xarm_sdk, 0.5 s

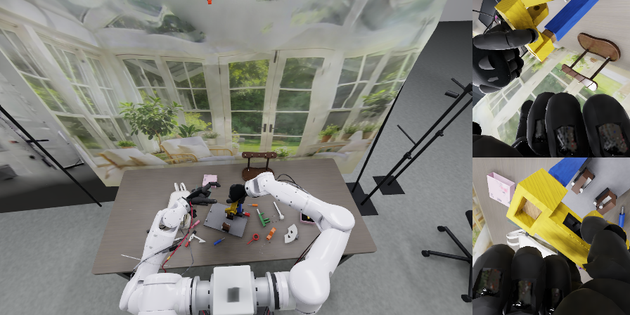R 446 -24 267, -4 -1 -100, -36 -93 2, 22, tips -16 -132 206, -5 -158 197, -10 -118 108, 4 -116 106, 15 -113 97. L 439 73 329, -20 -96 -19, 98 -18 -8, 73, tips -47 115 200, -27 198 196, -8 128 111, 4 125 96, 20 119 86. Camera -103 -8 1268, 65 -3 -76, -5 -100 -1
right.set_servo_cartesian([445.9, -24.0, 266.6, 179.0, 1.8, -21.1])
right.set_gripper_position(194)
right.move_thumb(-15.9, -132.4, 206.0)
right.move_index(-4.8, -157.7, 197.1)
right.move_middle(-9.7, -117.6, 108.0)
right.move_ring(4.2, -115.5, 106.5)
right.move_little(15.2, -112.7, 96.6)
left.set_servo_cartesian([439.4, 73.2, 328.7, -157.9, 78.2, 101.1])
left.set_gripper_position(665)
left.move_thumb(-46.6, 115.4, 199.9)
left.move_index(-27.5, 197.7, 196.2)
left.move_middle(-7.9, 128.4, 111.2)
left.move_ring(4.3, 124.9, 96.3)
left.move_little(20.3, 118.7, 86.2)

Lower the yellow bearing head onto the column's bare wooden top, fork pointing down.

right.set_servo_cartesian([445.3, -24.3, 255.0, 178.8, 0.9, -21.0])
right.set_gripper_position(0)
right.move_thumb(-16.1, -132.8, 205.8)
right.move_index(-4.8, -157.8, 197.2)
right.move_middle(-9.7, -117.6, 108.1)
right.move_little(15.1, -112.8, 96.4)
left.set_servo_cartesian([439.6, 73.2, 328.9, -158.5, 78.1, 100.5])
left.set_gripper_position(688)
left.move_thumb(-46.0, 115.7, 200.0)
left.move_index(-27.0, 197.1, 196.2)
left.move_middle(-8.0, 128.5, 111.1)
